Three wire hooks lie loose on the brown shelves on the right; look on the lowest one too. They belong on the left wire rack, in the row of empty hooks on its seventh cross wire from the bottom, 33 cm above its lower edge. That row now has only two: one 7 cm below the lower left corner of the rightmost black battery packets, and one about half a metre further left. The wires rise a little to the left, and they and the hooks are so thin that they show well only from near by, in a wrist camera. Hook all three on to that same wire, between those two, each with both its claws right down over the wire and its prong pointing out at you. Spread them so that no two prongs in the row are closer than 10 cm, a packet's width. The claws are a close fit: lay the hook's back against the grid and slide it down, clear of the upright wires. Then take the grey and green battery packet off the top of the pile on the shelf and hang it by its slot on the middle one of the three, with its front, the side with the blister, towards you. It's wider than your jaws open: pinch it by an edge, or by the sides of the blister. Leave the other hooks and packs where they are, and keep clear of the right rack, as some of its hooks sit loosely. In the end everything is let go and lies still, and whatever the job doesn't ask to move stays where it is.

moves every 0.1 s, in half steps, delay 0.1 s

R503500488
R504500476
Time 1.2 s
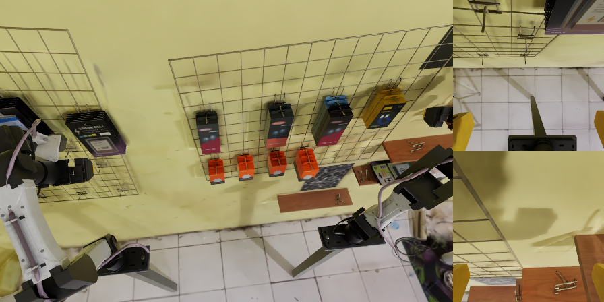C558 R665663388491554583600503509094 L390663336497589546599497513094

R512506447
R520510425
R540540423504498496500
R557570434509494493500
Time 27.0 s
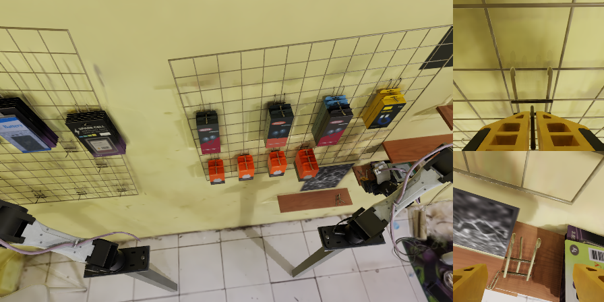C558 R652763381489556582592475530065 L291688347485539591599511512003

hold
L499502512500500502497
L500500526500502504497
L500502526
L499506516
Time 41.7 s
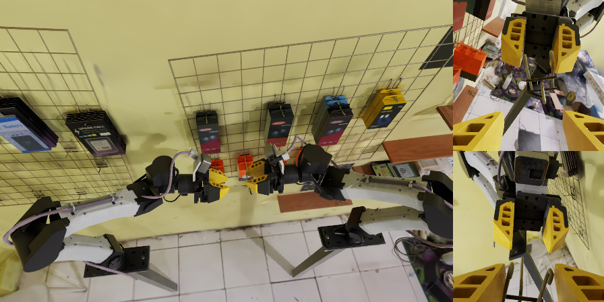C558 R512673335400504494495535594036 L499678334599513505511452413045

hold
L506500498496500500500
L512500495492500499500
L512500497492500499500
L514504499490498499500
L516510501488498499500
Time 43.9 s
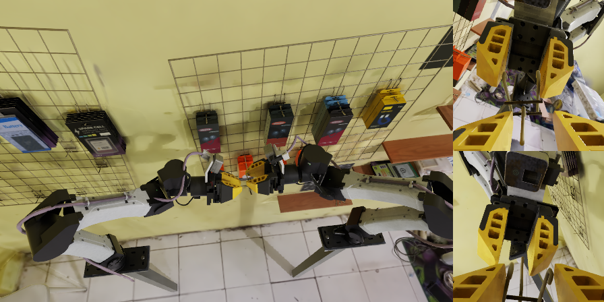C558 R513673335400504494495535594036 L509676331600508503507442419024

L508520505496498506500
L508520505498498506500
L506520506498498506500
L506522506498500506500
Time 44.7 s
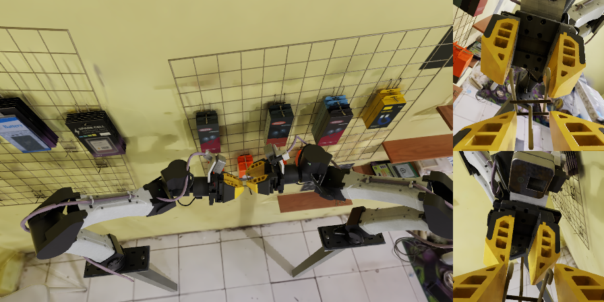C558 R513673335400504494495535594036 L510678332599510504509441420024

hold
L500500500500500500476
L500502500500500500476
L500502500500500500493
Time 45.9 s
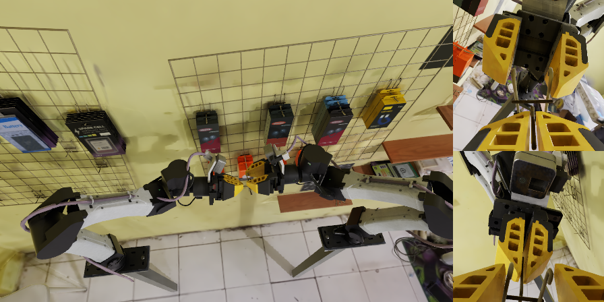C558 R513673335400504493495535594048 L510679332599511504510441420003

hold
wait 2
R514502503
R526500504
R558508508496502496500
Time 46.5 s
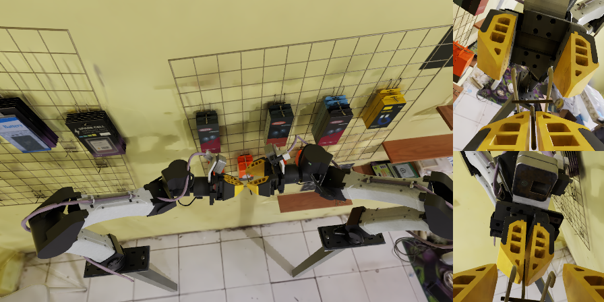C558 R514671335400502494495534594049 L510679332599511504510441420003

R583524512491502489500
R607550512477506480500 L488496499
R616564509464508473500 L476496498
R614574502454512473500 L448498498500500502497
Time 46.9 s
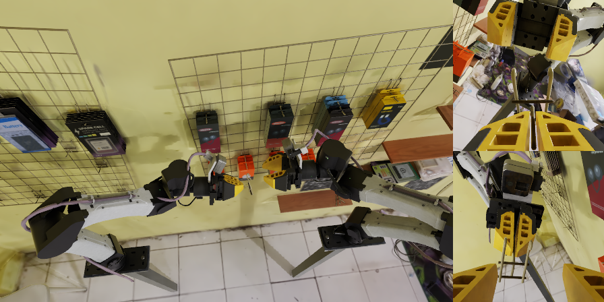C558 R531675340401512503508543590049 L510678332599510504509441420003

R608572498452516474500 L421502504
R606582504454526475500 L389514510501498508497
R605586516460534475500 L371526509501500512497
R607590522470540474500 L361534504505498512497
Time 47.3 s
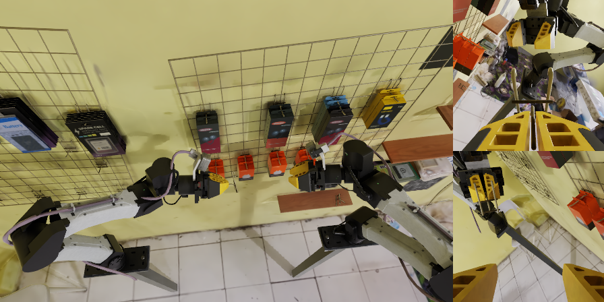C558 R551686343406531517533563570049 L494680335599515508516440422003

R611590524478544470500 L362534500509498511497
R613586516484542467500 L364536498513494511497
R616582511489540463500 L366538500517492513497
R619576521493532465500 L368536498521486514497
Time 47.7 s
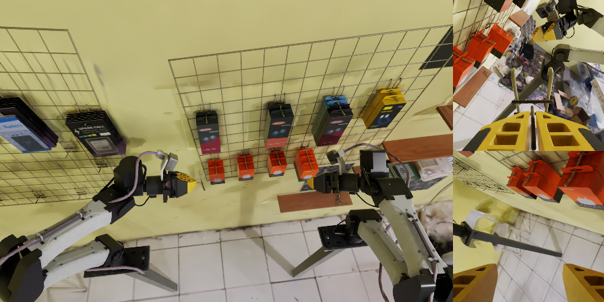C558 R571703345423553535563567538049 L469685338596523518528442424003

R624574533492526467500 L370532496527482512497
R625578539496516474500 L370532500531476514497
R624582537499508480500 L371534505533470518497
R616594527503504486500 L375534511534466523497
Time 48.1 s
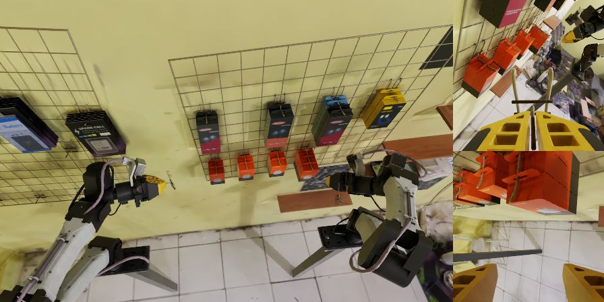C558 R592716352438566543577562515049 L444690341587529540550451429003

R609602520505502488500 L377534515534462527497
R594614503507500492500 L375530515532460530497
R579622490506500496500 L371526513528460534497
R560632474506502500500 L369512510525462538497
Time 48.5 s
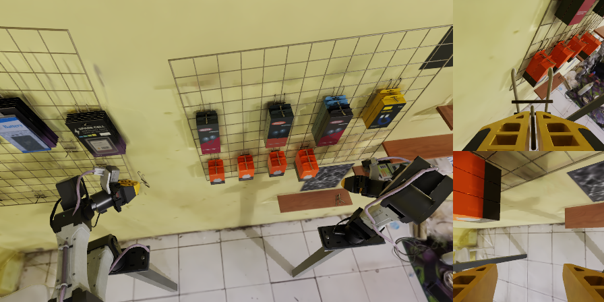C558 R612735356444568548580559510049 L420698343566536566575461447003

R545636465506502502500 L365496512525462540497
R527638460506504502500 L363482510527466542497
R515640459508504501500 L361476506521468540497
R507642462506506498500 L361474504517470535497
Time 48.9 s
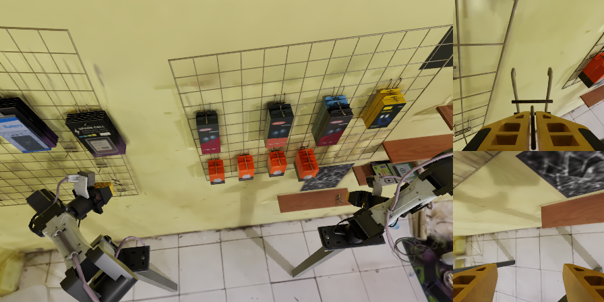C558 R622760351450568553583556507049 L396698345538541583592479468003

R500644468504508498500 L363472502514472531497
R502642478502510498500 L364472500510474529497
R503640486500512498500 L362472500508476525497
R518634505498514496500 L360476498506476523497
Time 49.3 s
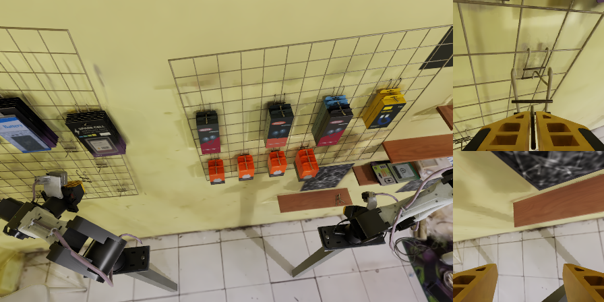C558 R628787348459570558587548503049 L371695345517541590599494484003

R527628520496516498500 L360478496505476518497
R537616541496520500500 L360482490503476516497
R540608555498520500500 L361486486503476512497
R535600569500522504500 L361492486501474510497
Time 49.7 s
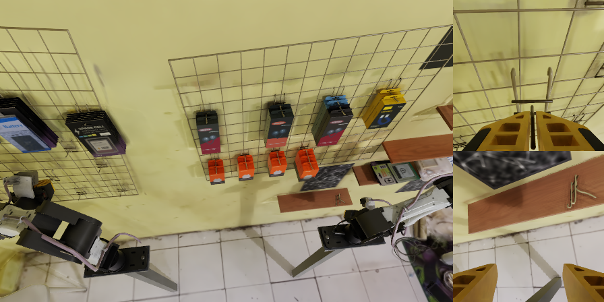C558 R641809355473574561593536498049 L346692344499539592600509497003

R529600574503524508500 L361498488501474508497
R507588569503522512500 L395500510500478502497
R488576557503520516500 L428504529500484496497
R467556538501516520500 L465502538501488490497
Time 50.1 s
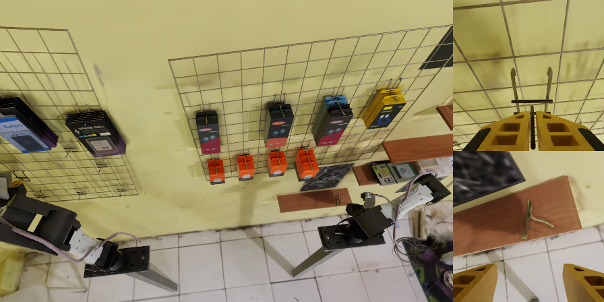C558 R652823370484573567596528493049 L326692345485538591598519508003

R458546521496512522500 L485502539501492486497
R456534505495508520500 L494504528499494486497
R458526499495506516500 L495506518499496486497
R463520491497504514500 L493504510499496490497
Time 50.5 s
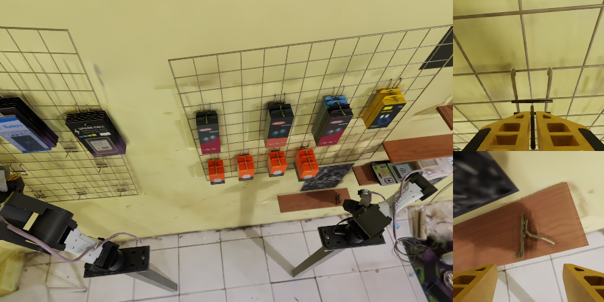C558 R651828375484572568594532489049 L325692350484538591598516510003

R463516487495502514500 L494500506500498494497
R463514485495502512500 L496498504
R463514483497500512500 L496498504
R461514483497500512500 L496498504
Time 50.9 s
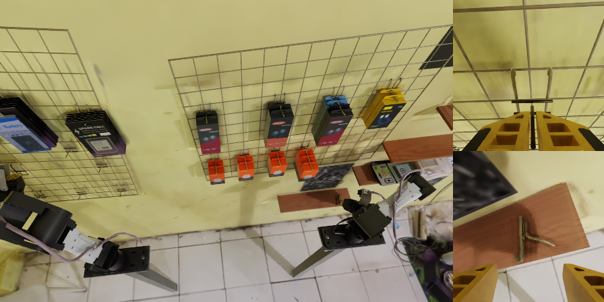C558 R651828375484572568594532488049 L325693350484538591598515511003

R461514483497500512500 L496498504
R465510485497500510500 L498498504
R475504492499500508500
R486498497
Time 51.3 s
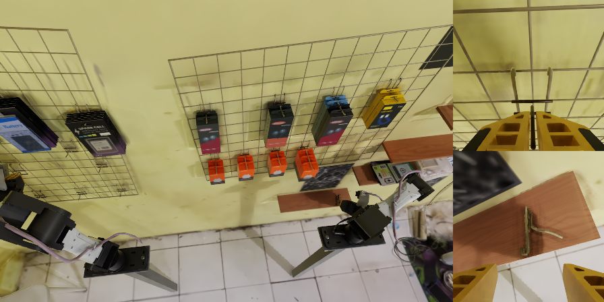C558 R648830373482572567593535487049 L324692351484538591598514511003

R492498499
R492498499
R494500498
R496500498
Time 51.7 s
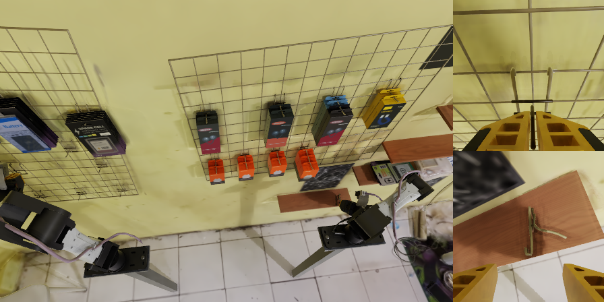C558 R647830374481571567592536487049 L324692351484538591598514511003

hold
hold
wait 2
L503502510
L504504526
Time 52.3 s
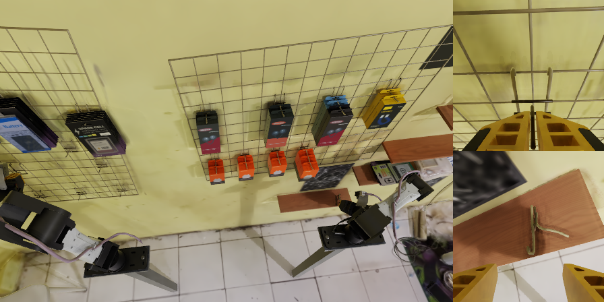C558 R647830373481571567592537487049 L324692351485538591598514511003

L502504522
L501508510
L498508500496496496497
L498508502
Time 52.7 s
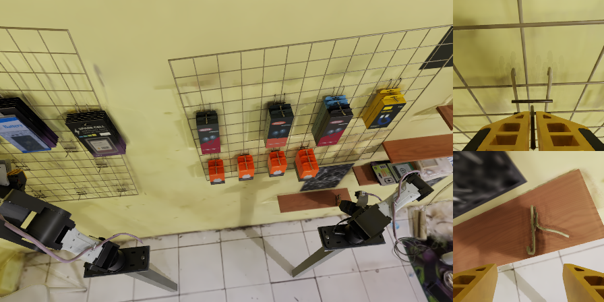C558 R647830373481571567592537487049 L325692354485538591599514510003

L498506504
L496504506
L494508506
L494514506
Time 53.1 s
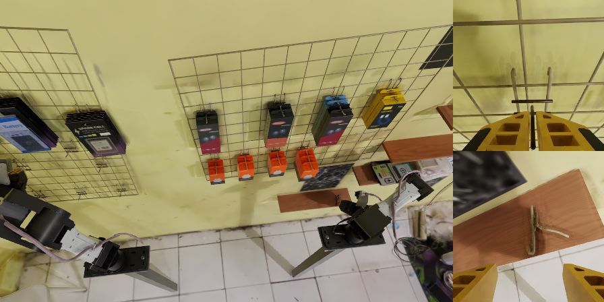C558 R647830373481571567592537487049 L325693355486539591599513510003

L494522504498496498497
L494532498
L494540494494496498497
L497548490492496495497
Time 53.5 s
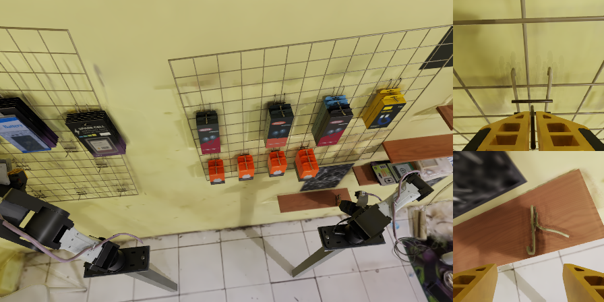C558 R647830373481571567592537487049 L324693355485538591599513510003

L498548494492496495497
L500544496494496496497
L502544494492496495497
L504548494492496493497
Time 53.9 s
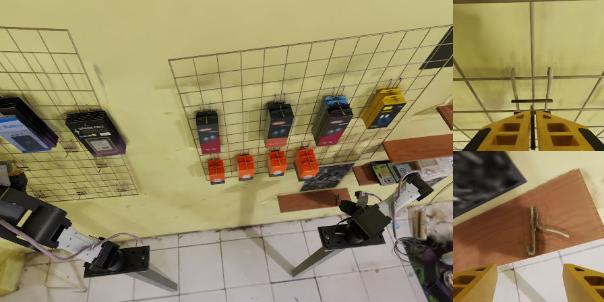C558 R647830373481571567592537487049 L323695355485538591599513511003

L505548492492496493497
L507548490493496491497
L509552489491496491497
L509550487491496491497
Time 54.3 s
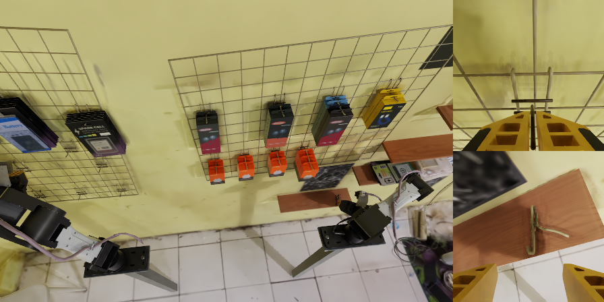C558 R647830373481571567592537487049 L323696355484539591598513511003

L509550487491496491497
L509550487491496491497
L509550487491496491497
L509550487491496491497
L509550487491496491497
L509550489491496489497
L509550489491496489497
L500500500500500500497
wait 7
R500504504500500498507 L500496502502500502527
R498506506500500498507 L500490502502502504527
R498510506 L502484504504504504518
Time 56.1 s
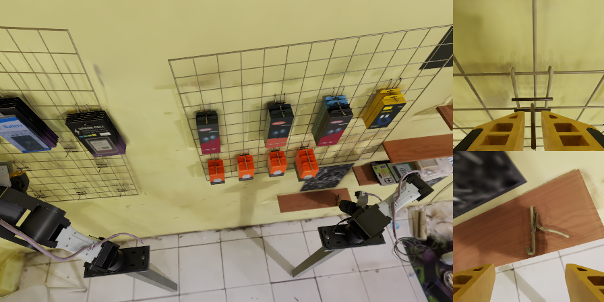C558 R647830374482571568592536487056 L322697355484539591598513511029

R494512506 L502480504506504506500
R492516505 L502478498506504506500
R497516512 L503478492504504506500
R503516512 L505478490504504506500
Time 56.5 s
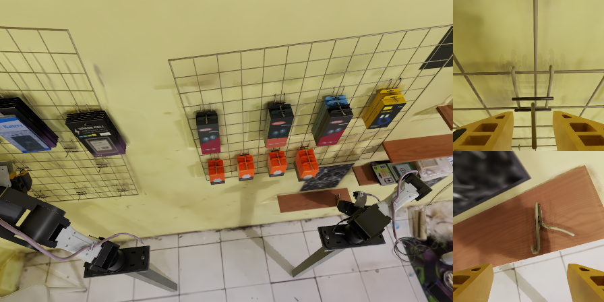C558 R645831374480571567592537488056 L323697355485539591599513511029

R503516514 L505474488506504506500
R505518514 L503470484507504509500
R503516514 L505468484507504509500
R503516514 L507468482505504508500
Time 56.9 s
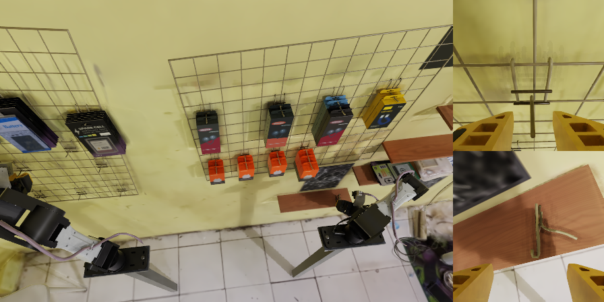C558 R644833375480571567592537488056 L322698353485539591599512511029

R503516514 L509466483505504508500
R503516514 L507462484507504511500
R503516514 L507458484507506513500
R505516514 L509460483507506511500
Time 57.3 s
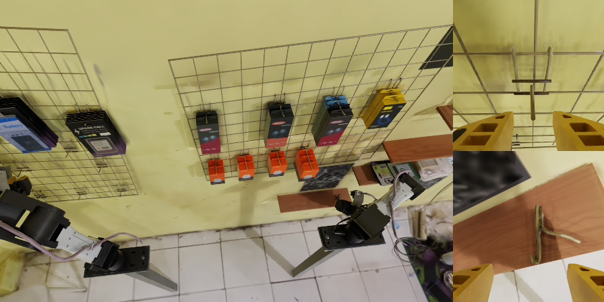C558 R644835376480571567592537488056 L323698351485540590599510511029

R505516514 L507458484507506513500
R505516516498502498500 L505454484509504515500
R503516516 L505452484509504515500
R503516514 L505454484507504515500
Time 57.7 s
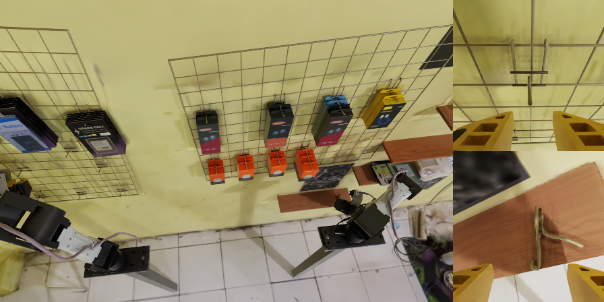C558 R643837378480572567592537488056 L323698348485540590599510511029

R503516514498504498492 L507458484507504513500
R505516516498504498492 L505456484507506515500
R505514514 L505456484507506515500
R505514514498504498486 L503454492509506515500
